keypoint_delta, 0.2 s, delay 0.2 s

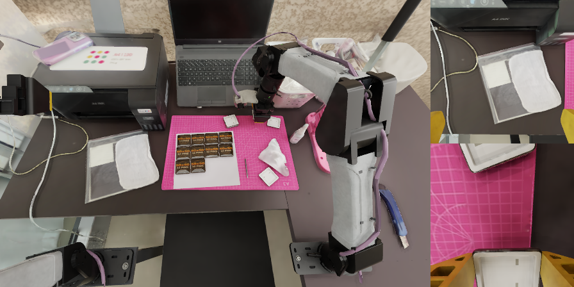R 163 516 411, -8 100 0, -1 -1 100, 48. L -365 250 217, -3 88 47, 100 1 5, 94. Camera 562, 1 88 48, 100 -2 0

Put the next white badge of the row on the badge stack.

R488463493485499510514500498 L500500500505500500496500500
